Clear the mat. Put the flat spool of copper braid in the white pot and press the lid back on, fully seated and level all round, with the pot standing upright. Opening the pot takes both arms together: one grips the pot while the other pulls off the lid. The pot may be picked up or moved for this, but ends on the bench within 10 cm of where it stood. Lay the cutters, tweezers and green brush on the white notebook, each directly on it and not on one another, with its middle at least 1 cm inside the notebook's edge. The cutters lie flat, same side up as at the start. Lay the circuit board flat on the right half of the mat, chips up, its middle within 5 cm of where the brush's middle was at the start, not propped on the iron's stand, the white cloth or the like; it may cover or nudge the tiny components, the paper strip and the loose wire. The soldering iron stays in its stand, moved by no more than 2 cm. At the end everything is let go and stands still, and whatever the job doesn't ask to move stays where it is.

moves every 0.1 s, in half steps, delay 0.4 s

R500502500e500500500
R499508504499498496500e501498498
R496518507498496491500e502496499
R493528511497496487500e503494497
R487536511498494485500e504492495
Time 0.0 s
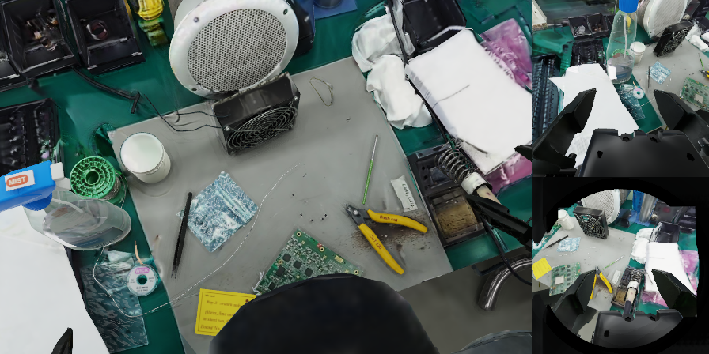C575 R566630286446559560576503565082e586625227 L436632243506557582600497495082e456631186

R482542512498490483500e505490495
R476546512499488481500e505490495
R470552511501486482500e507488496
R465556507500488484500e506488493
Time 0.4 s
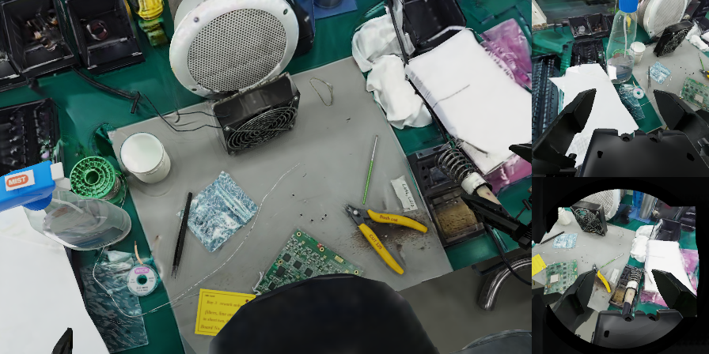C575 R566634288449564558575499566082e587624226 L436632243506557582600497495082e456631186

R458558503501488488500e506486491
R452556499502488492500e506486493
R444556491503488497500e506486491
R446554485502494501500e505488491
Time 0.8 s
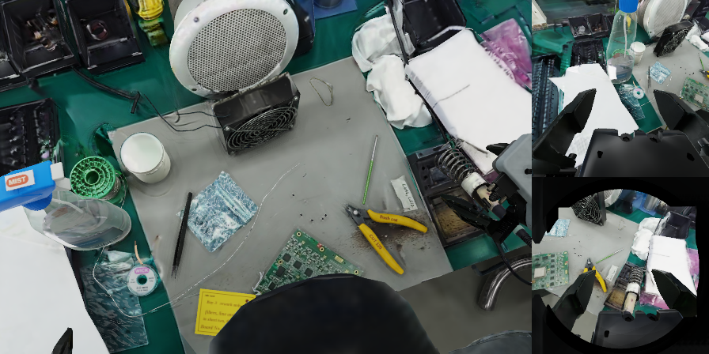C575 R562643290453570555571492570082e588623225 L436632243506557582600497495082e456631186

R446552477e505488489
R446548471500500506500e505486489
R449542465500504508500e505486489
R452538462499508512500e503486488
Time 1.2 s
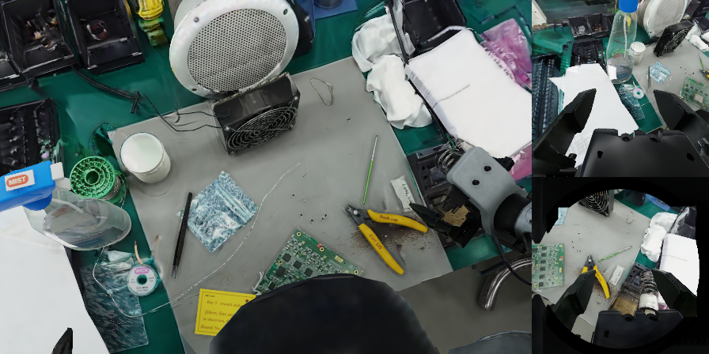C575 R554654289454571553567489573082e589620223 L436632243506557582600497495082e456631186

R457532459497510512500e503488490
R463528459495512511500e503490490
R472524459493514511500e502490492
R477520463492514508500e502492492
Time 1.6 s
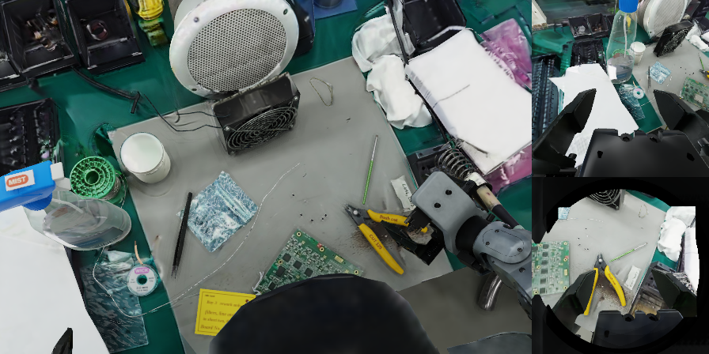C575 R547663284454571554570491571082e589618222 L436632243506557582600497495082e456631186

R482514468492512506500e502492494
R485510473494510507500e501494496
R487504480496506505500e501494496
R489498489e501498498
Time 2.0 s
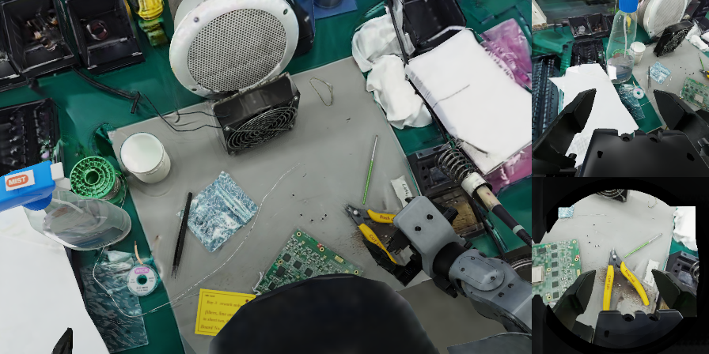C575 R543668277456570556576496565082e590616220 L436632243506557582600497495082e456631186

R493498494
R493496496
R493496496
R493496496
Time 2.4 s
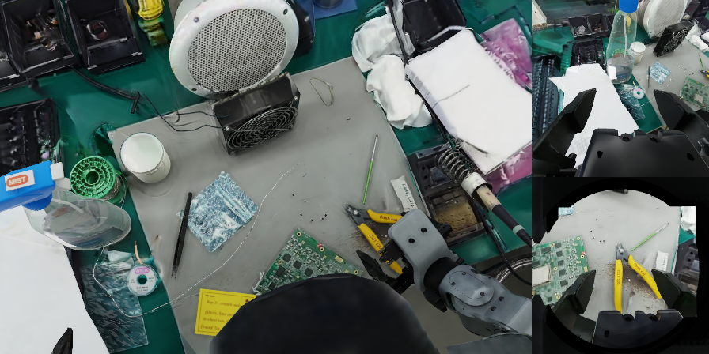C575 R542670274458571556579499561082e590615219 L436632243506557582600497495082e456631186

R493496496
R495496496
R496498499
hold
hold
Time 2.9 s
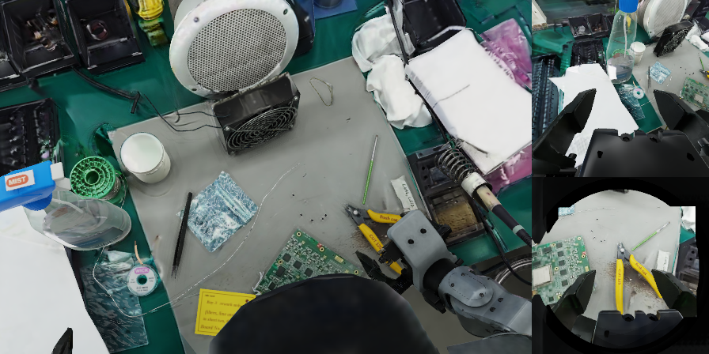C575 R542669274457571556579499561082e590615219 L436632243506557582600497495082e456631186

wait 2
R500502500500500500460
R498506499500500500460
R498508499500500500460
R500510500500500500479
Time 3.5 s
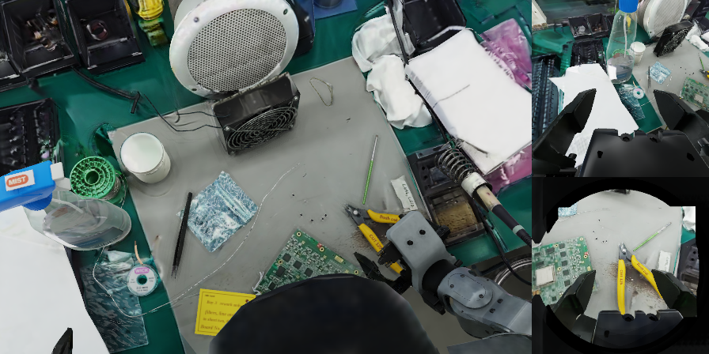C575 R541669274457571556579500562082e590615219 L436632243506557582600497495082e456631186

R502510501501500498491
R499510502
R500510500
R502510501
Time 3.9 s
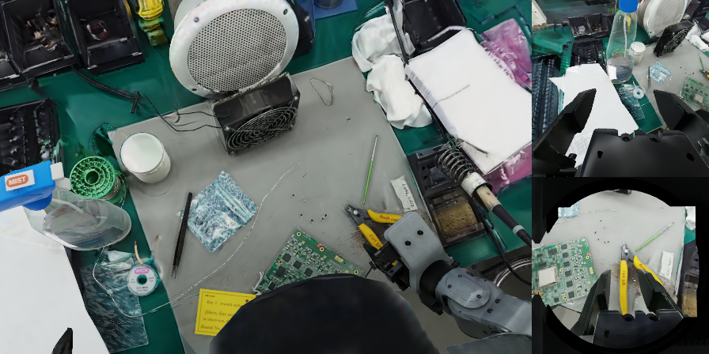C575 R540670273456571555579501561030e590616219 L436632243506557582600497495082e456631186

R504510501e504496509
R504510501e505496512
R504512499
R502512499
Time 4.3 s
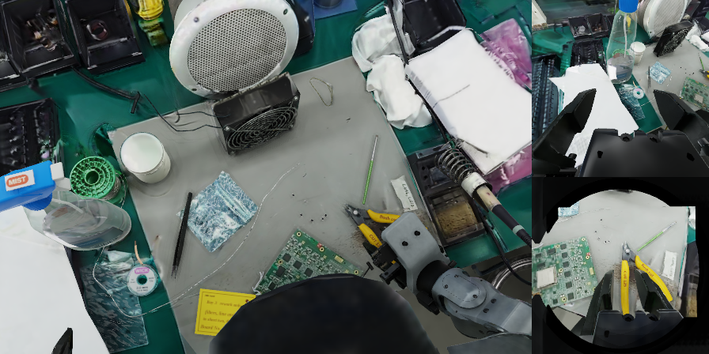C575 R540671273456571555579501562029e589617220 L436632243506557582600497495082e456631186

R502510501
R502510501
R504510501
R504512501
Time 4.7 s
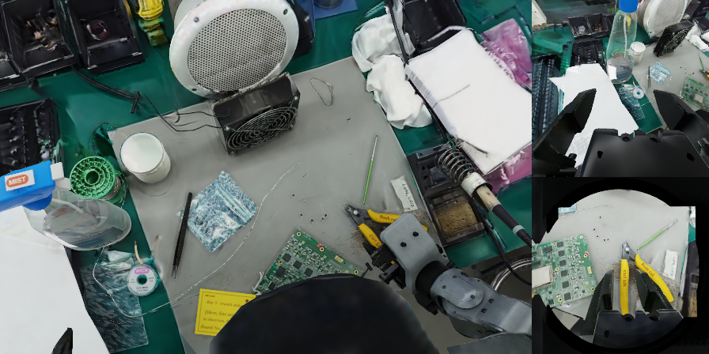C575 R540673273456571555579501562029e590617221 L436632243506557582600497495082e456631186

R504512501
R504512501
R504510499
R502510501
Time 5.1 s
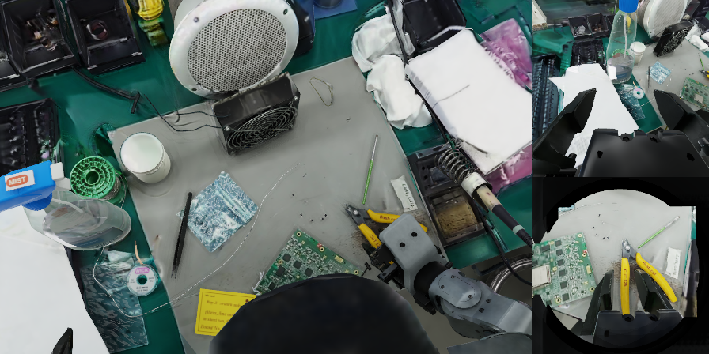C575 R540674273456571555579501561029e589618221 L436632243506557582600497495082e456631186

R502510501
R502512501
R504512499
R504512501
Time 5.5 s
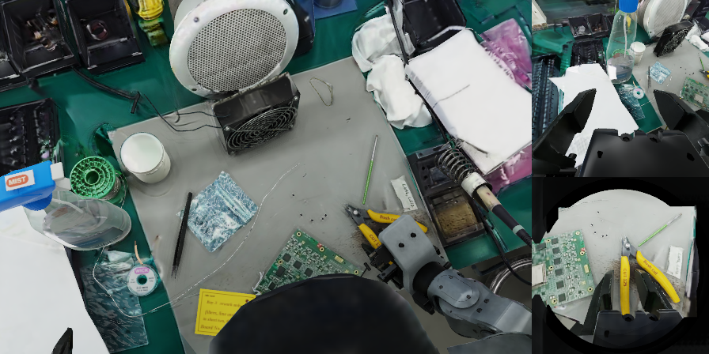C575 R540675273456571555579501561029e589618221 L436632243506557582600497495082e456631186

R504510501
R502510501
R503514497
R505516497
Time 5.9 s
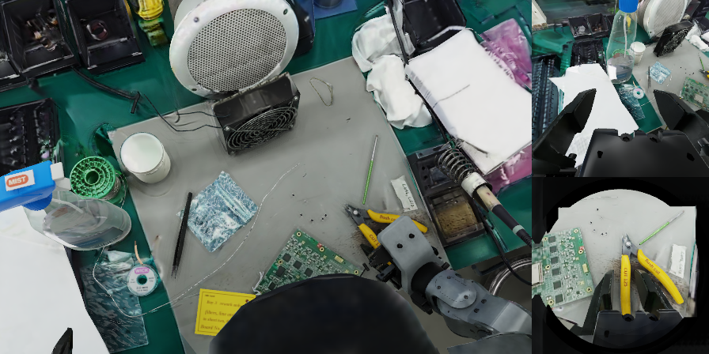C575 R540677273456571555579501561029e588619221 L436632243506557582600497495082e456631186

R500500500500500500500
R500500500500500500500
hold
hold
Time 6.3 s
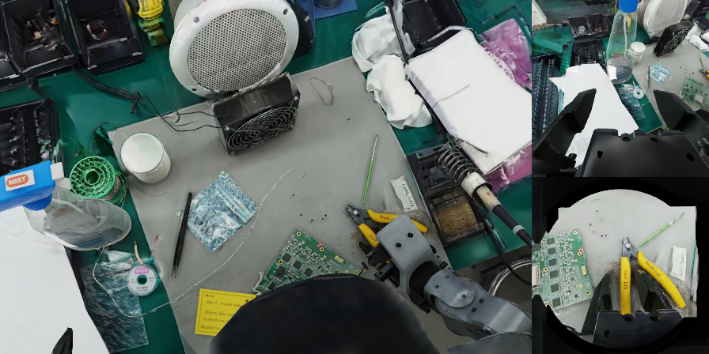C575 R539677275455569557579501561028e588620221 L436632243506557582600497495082e456631186

R502502501501500498472
R502502501501500498472
R502502499500500500486
R502502499500500500487
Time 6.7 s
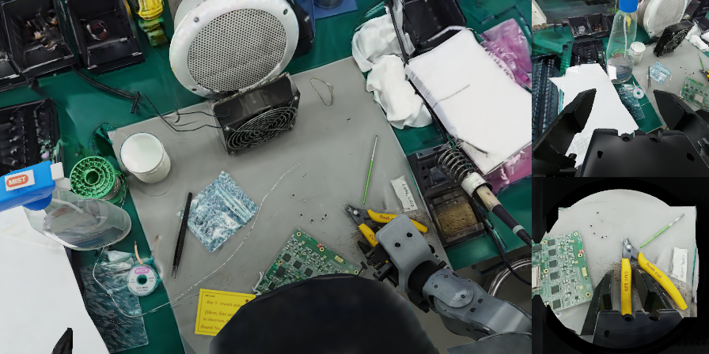C575 R539677275455569557579501561028e588620221 L436632243506557582600497495082e456631186

R502502501500500500487
R502502501501500498487
R502468501
R502434501
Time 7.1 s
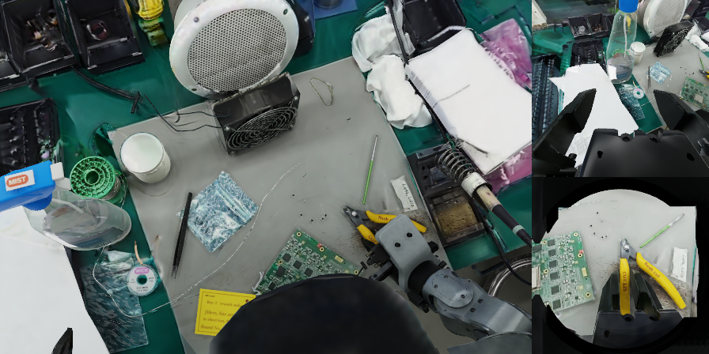C575 R539677274455569557579501561014e588620221 L436632243506557582600497495082e456631186

R495400534499484502490
R485388569501468504490
R487386588501458504490
R485386587498456506490e516428602
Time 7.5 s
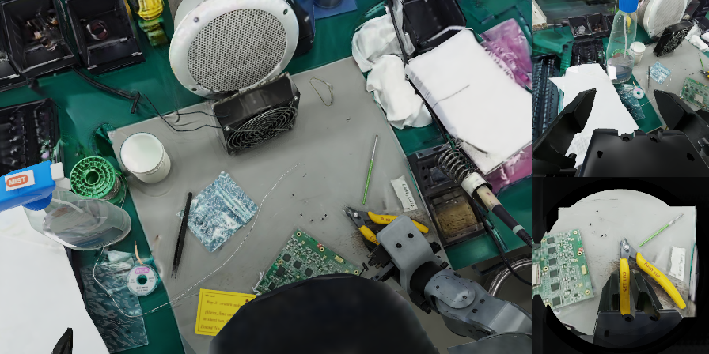C575 R540674274457571556579499561014e590617224 L436632243506557582600497495082e456631186

R492388591498458506490e503422596
R495388596500460506490
R497422565502478507490
R499458535503492505490
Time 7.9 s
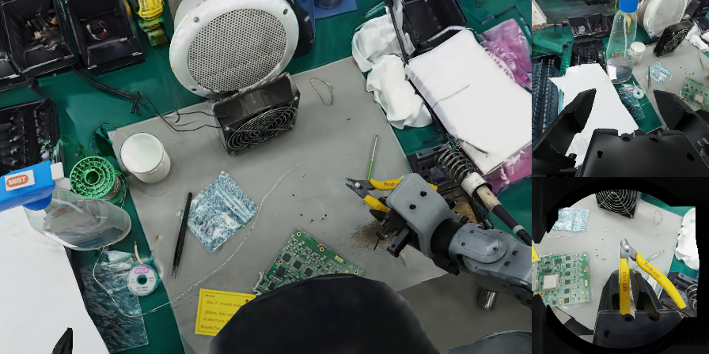C575 R538656286444571544561500579014e593608236 L436632243506557582600497495082e456631186

R500488508
R499486512
R499486512
R497486512
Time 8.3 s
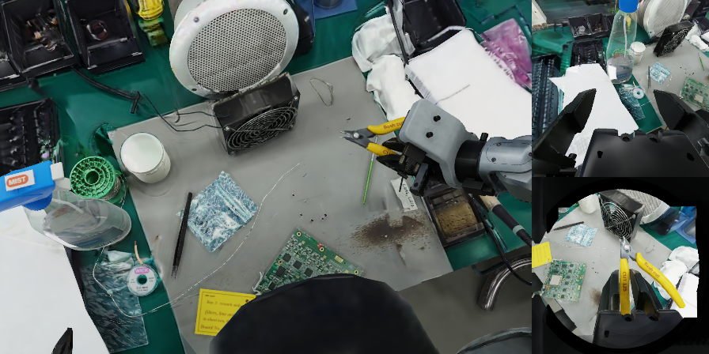C575 R538643296436570532546502589014e593598247 L436632243506557582600497495082e456631186

R497486510
R497488510
R498492506
hold
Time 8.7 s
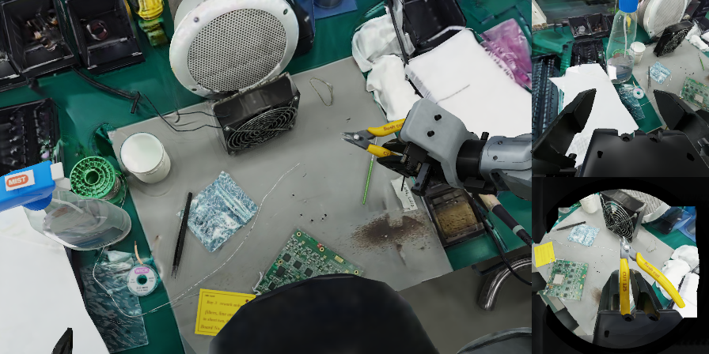C575 R538643296436570531546502589014e593598248 L436632243506557582600497495082e456631186

hold
hold
hold
hold
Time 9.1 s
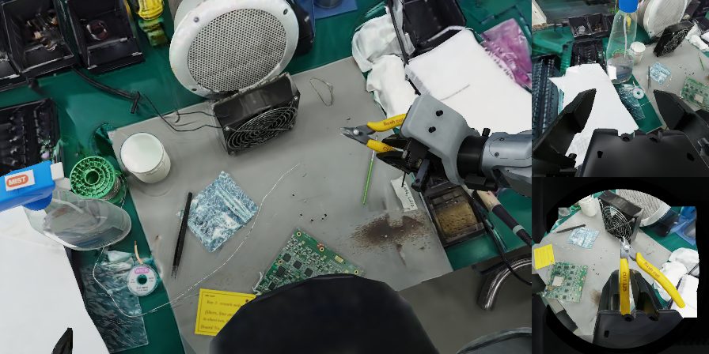C575 R537642298436569533546501589014e593598248 L436632243506557582600497495082e456631186

R507504506499504502490e500502500
R520510524497516503490e500504500
R543518549496534507490e499508502
R571532567494552509490e499512502
R599542579494564509490e500516500
R623552581495572505490e499518502
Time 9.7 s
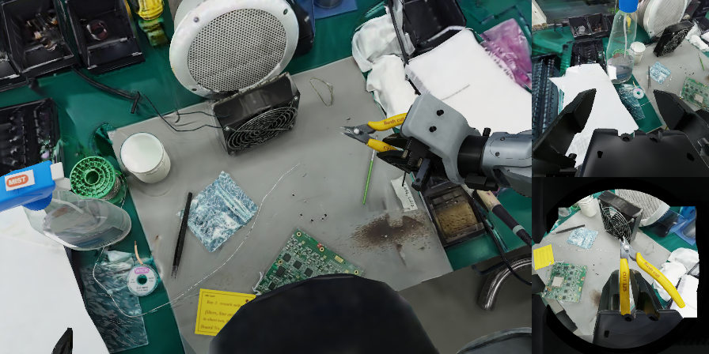C575 R538642299436569535549501587014e593598248 L436632243506557582600497495082e456631186

R646560573496578501490e497518503
R659566556495580496490e498518501
R662560538496574493490e497516503
R648552522496564491490e497514503
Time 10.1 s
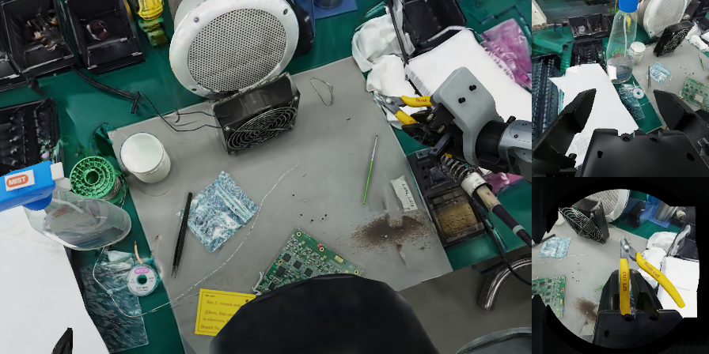C575 R553647312449567554576506565014e593600248 L436632243506557582600497495082e456631186

R623542506497552489490e497510503
R581530499496534491490e498508501
R540516496497516495490e499504502
R515506498
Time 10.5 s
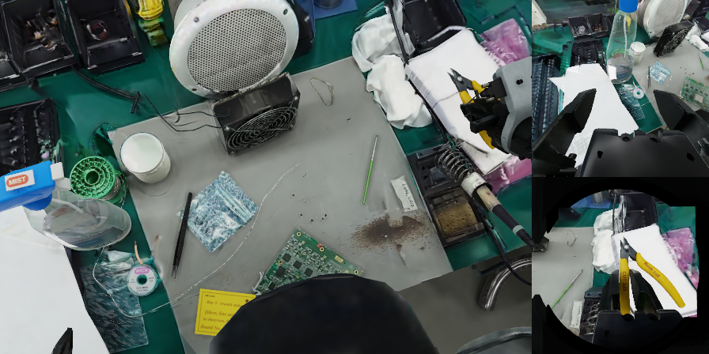C575 R580658320479570568597504526014e592603248 L436632243506557582600497495082e456631186

R504504499
hold
hold
R501502498
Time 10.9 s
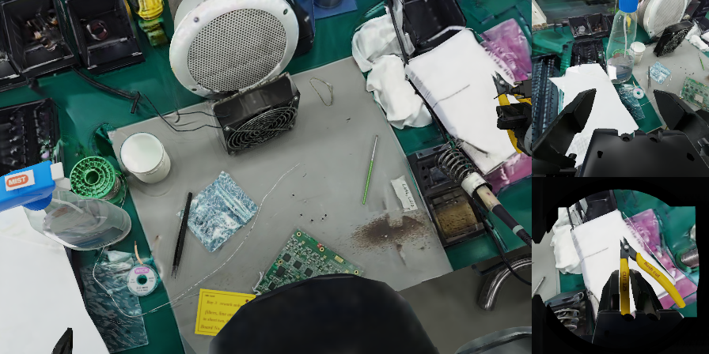C575 R590661320492571570599500511014e592604249 L436632243506557582600497495082e456631186

hold
hold
hold
R500512500
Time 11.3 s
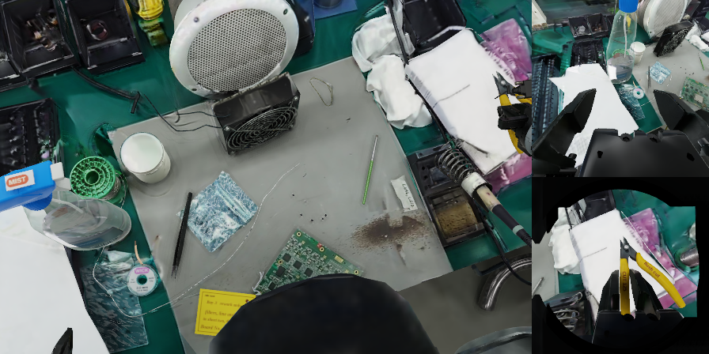C575 R590661320492571570599500511014e592604249 L436632243506557582600497495082e456631186

R500522500
R502528499
R505524497
R502518499
R500510500
R500506500
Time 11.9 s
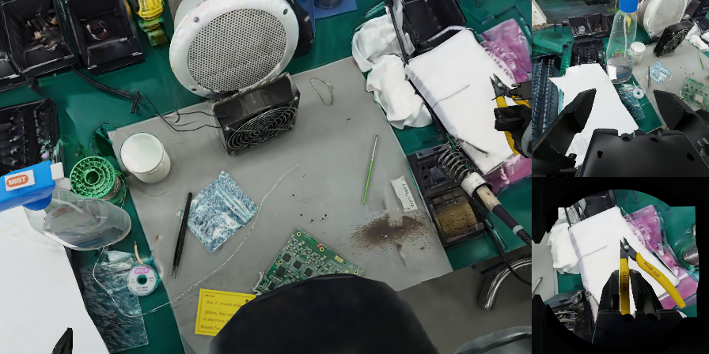C575 R590664320492571570599501510014e592606249 L436632243506557582600497495082e456631186

R500502500501500498514
R500502500500500500512
R498500499500500500509
hold
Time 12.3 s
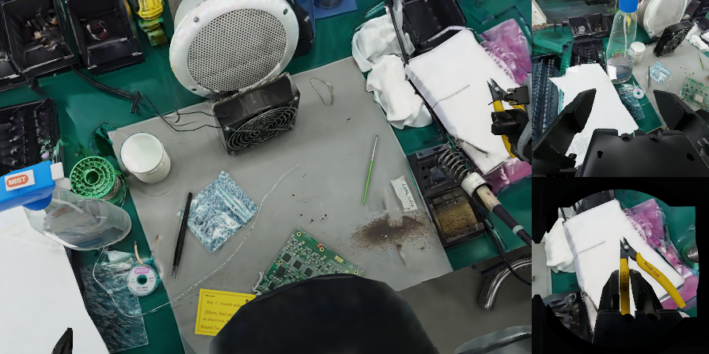C575 R590666320492572569599500510014e591608249 L436632243506557582600497495082e456631186

hold
hold
R500482500
R500462500
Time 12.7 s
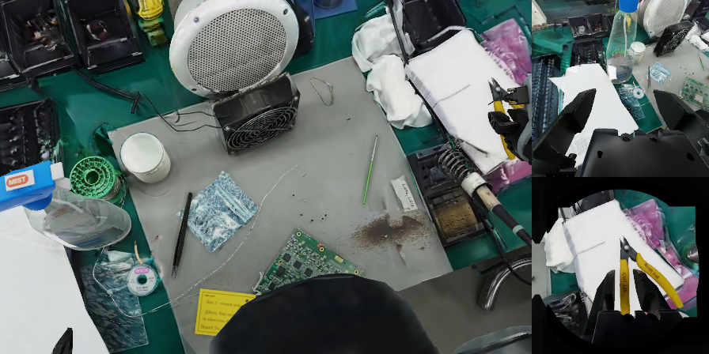C575 R590666320493571570599500510025e592607249 L436632243506557582600497495082e456631186

R498444501
R493438504
R492456506
R492476506
R495492505
R497494503
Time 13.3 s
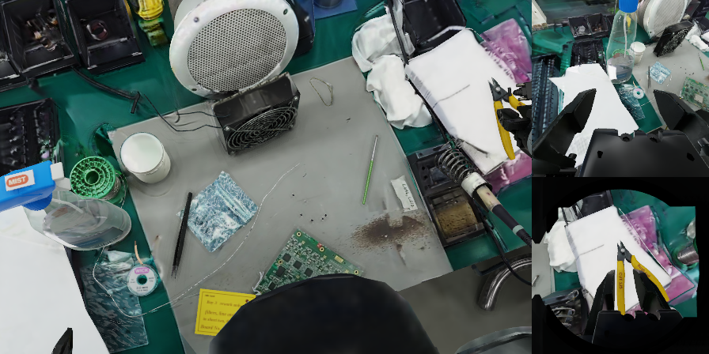C575 R591659319494572569599498510025e592603249 L436632243506557582600497495082e456631186

R499496502
R499496502
R499496502
hold
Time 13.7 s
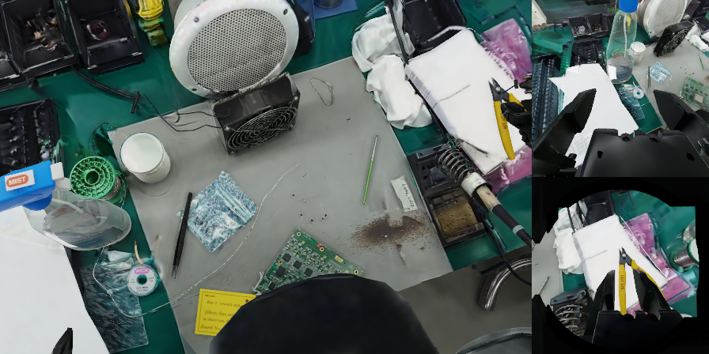C575 R591657320493572569599500510025e593600248 L436632243506557582600497495082e456631186

hold
hold
R495500503e500502500
R484504506504500501500e499506502
R466510509505500504500e499512504
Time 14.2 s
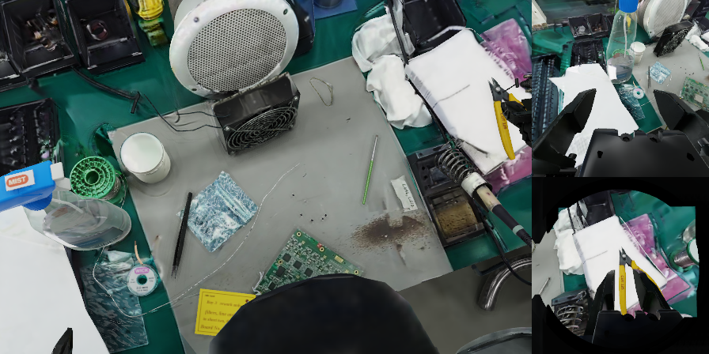C575 R590656320493572569599500510025e593600249 L436632243506557582600497495082e456631186

R446518508504500507500e496520507
R425522511505500512500e493528511
R406522510505500514500e490532514
R386520508506498514500e487536519
R369516502504498516500e483536524
R357508494504498518500e478536527
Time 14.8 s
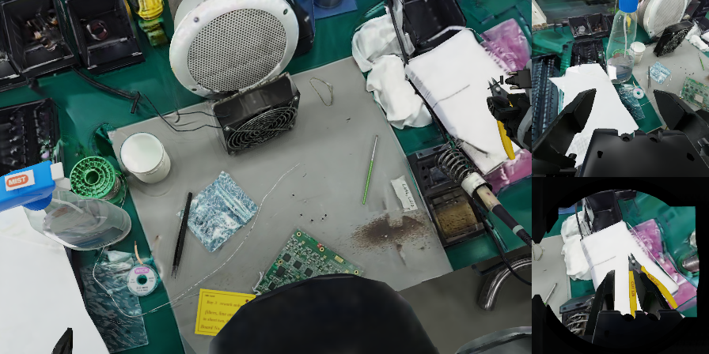C575 R582657323491568573599503510025e592603250 L436632243506557582600497495082e456631186

R347500483501496519500e475536532
R340494471499492518500e470534535
R338488456495490517500e464530540
R344480443493488517500e459526543
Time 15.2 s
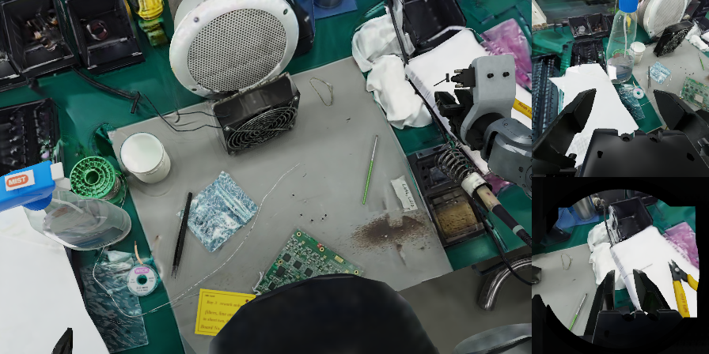C575 R561658326484563576599512511025e589609254 L436632243506557582600497495082e456631186

R353478429490486514500e457522542
R367476418489484509500e455518542
R383476412488482505500e454512541
R402476411489480501500e455506537
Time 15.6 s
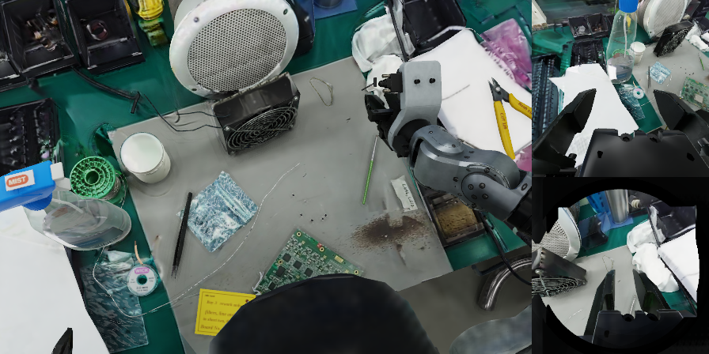C575 R534655321475560576596523514025e583614261 L436632243506557582600497495082e456631186

R420482412490480497500e458504534
R437484419491480495500e461500529
R453488429493482494500e467500524
R468492444495486495500e474498518
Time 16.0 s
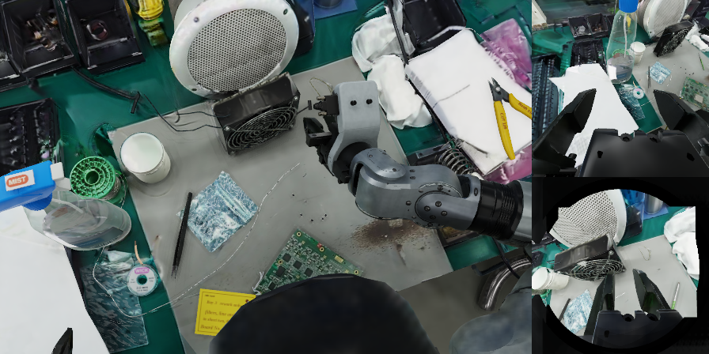C575 R513649309466563570594528521025e576616268 L436632243506557582600497495082e456631186

R478494459497488497500e482500512
R484498475498492499500e490500506
R487498486500494500500
R488498491
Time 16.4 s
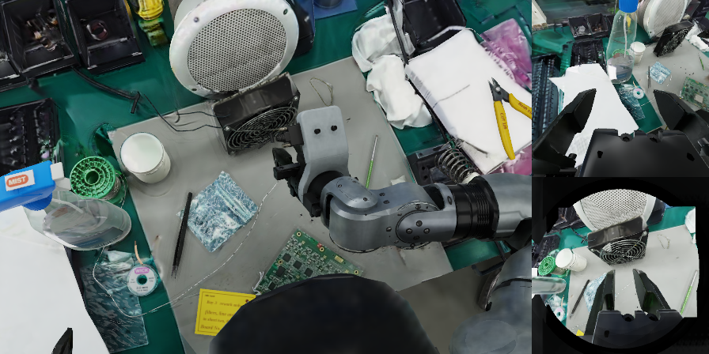C575 R505646298462566565593526527025e570616272 L436632243506557582600497495082e456631186

R490496491
R490496491
R489496493
R493496496
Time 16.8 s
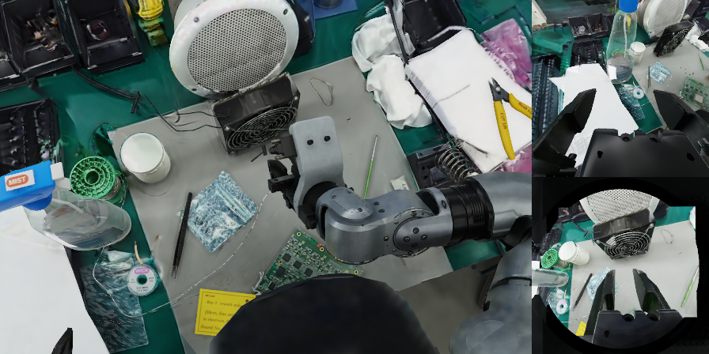C575 R505647296462568563593525528025e569616273 L436632243506557582600497495082e456631186

R494496498
R496498499
hold
hold
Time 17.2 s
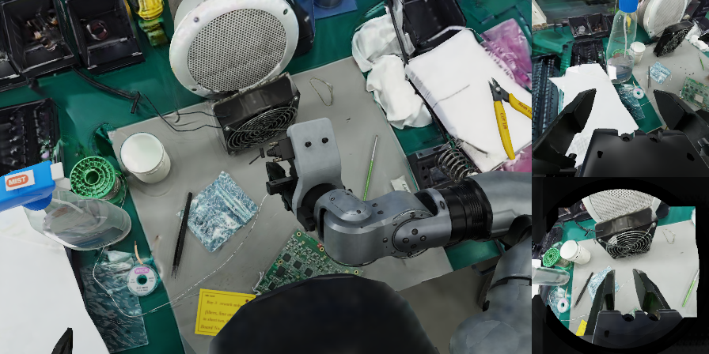C575 R504646295462568563592525529025e569616273 L436632243506557582600497495082e456631186

hold
R498502499e498502499
R491508504498504501500e489510501
R479518507495508503500e477520502
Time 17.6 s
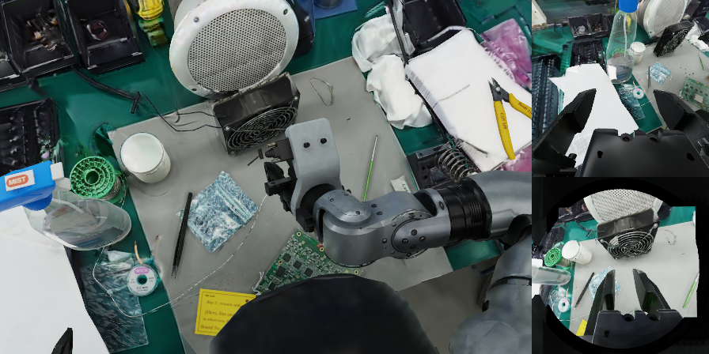C575 R503646295461567563592526530025e568617273 L436632243506557582600497495082e456631186

R471530515491514502500e462530502
R464540517489518501500e450534501
R457546513488520499500e438538498
R450552507486520496500e427538493
R445556497487520494500e419538484
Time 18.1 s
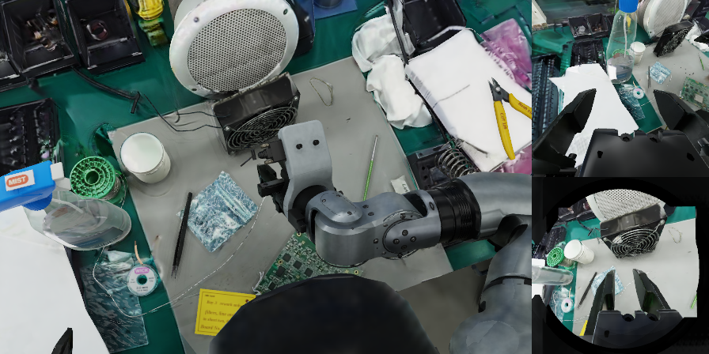C575 R499649294460568561592529527025e564620273 L436632243506557582600497495082e456631186

R442558486486520490500e415534479
R441556474489518489500e412528472
R442552461489514487500e414520466
R446546454492512485500e418514459
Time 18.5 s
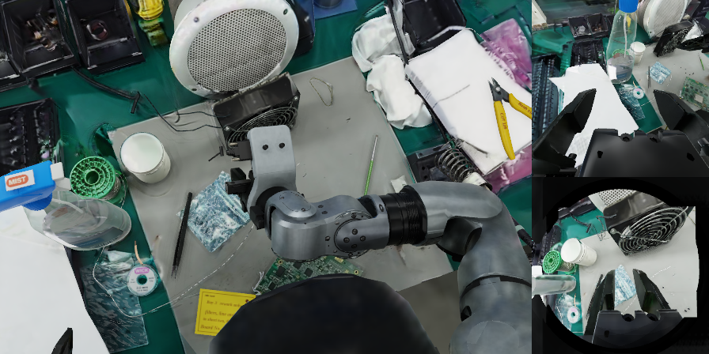C575 R489657294466574558594531516025e552626271 L436632243506557582600497495082e456631186

R453538450492510483500e423506456
R460532450496508484500e431502456
R465522447498504485500e441496459
R471516453499502487500e452494462
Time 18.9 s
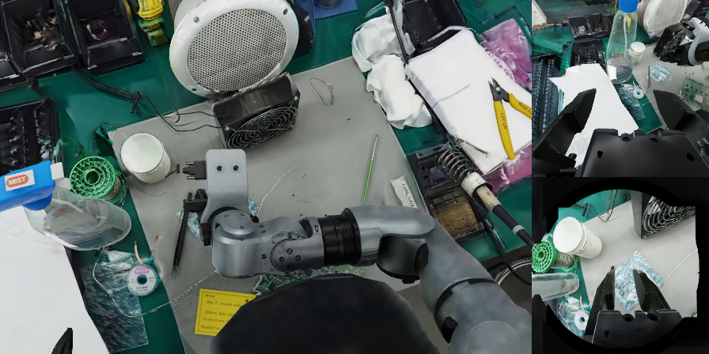C575 R477666286474580554596527506025e536631266 L436632243506557582600497495082e456631186

R479510461501502490500e463494469
R490506476502502492500e479496480
R496504491e490498491
R497500495
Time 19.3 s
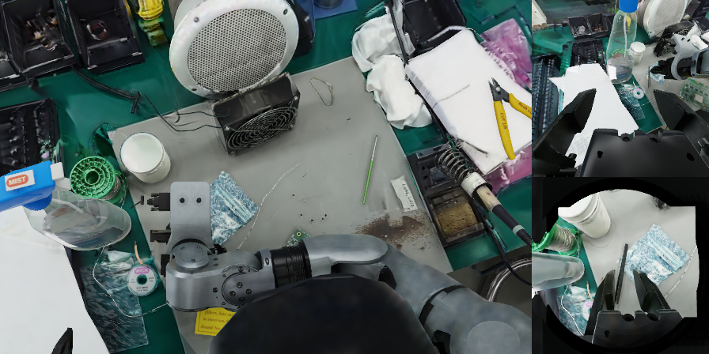C575 R469670276482584552598520503025e526631259 L436632243506557582600497495082e456631186

R497500495
R498498493
R498498493
R498498493
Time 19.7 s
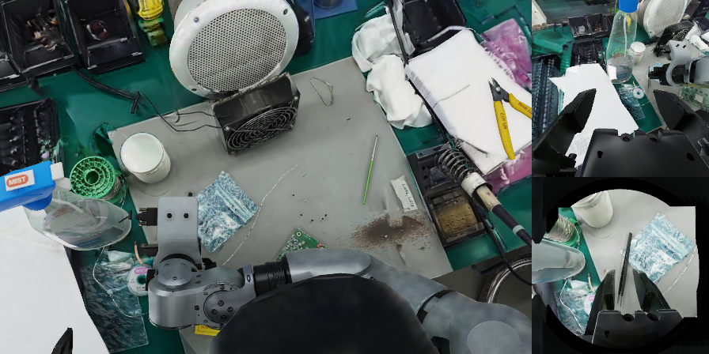C575 R468671274486584552599516501025e522631256 L436632243506557582600497495082e456631186

R497498495
R497498495
R497498497
hold
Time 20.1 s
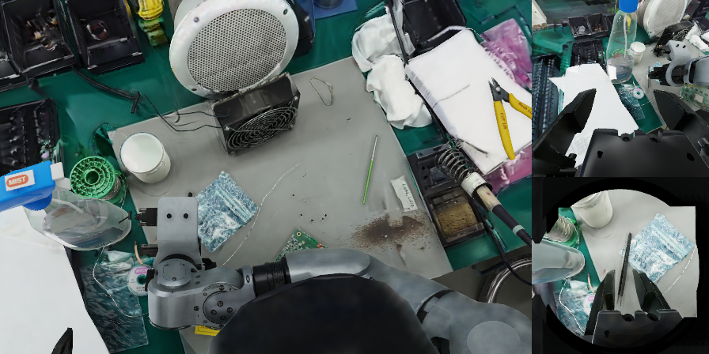C575 R468671274486584553599516501025e522631256 L436632243506557582600497495082e456631186

hold
hold
hold
R498514501498502499500
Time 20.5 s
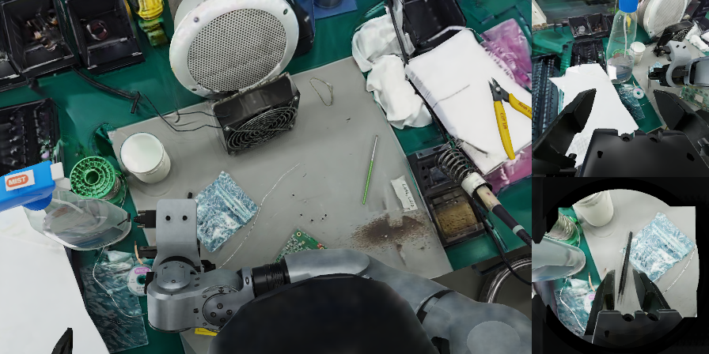C575 R468670274485584553599516502025e521630256 L436632243506557582600497495082e456631186

R496524501498506499500
R498526501500508500500
R501528502
R503530505
R501522502
R504516501
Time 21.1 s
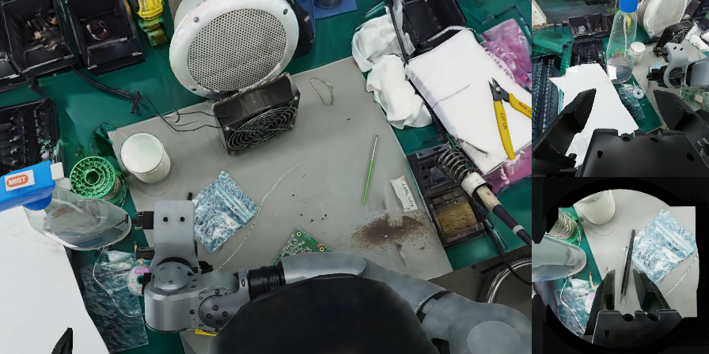C575 R467673273486584552599517500025e521630254 L436632243506557582600497495082e456631186

R504510501e502502499 Le500500500
R502512499
R502510499
R502508499
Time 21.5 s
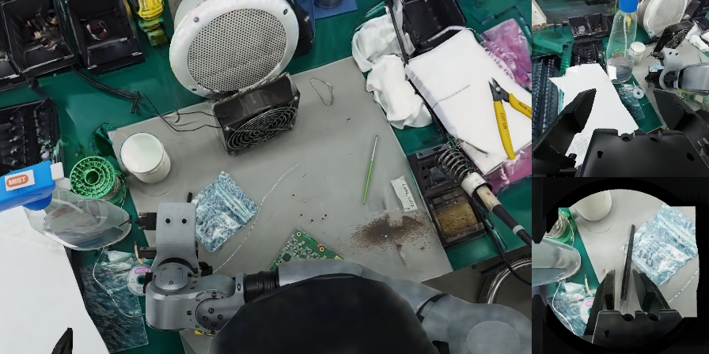C575 R467676274487584553599517498025e520630253 L436632243506557582600497495082e456631186

R502506499499498498476
R505508497499498498476
R503506497498500499489
R503506497498500499492
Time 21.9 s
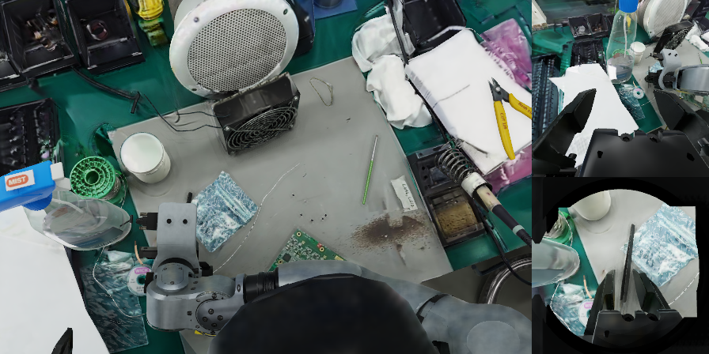C575 R467676274486583554599517498025e520631253 L436632243506557582600497495082e456631186

R505506497498500499492
R505506497499500498492
R503464497
R503426497
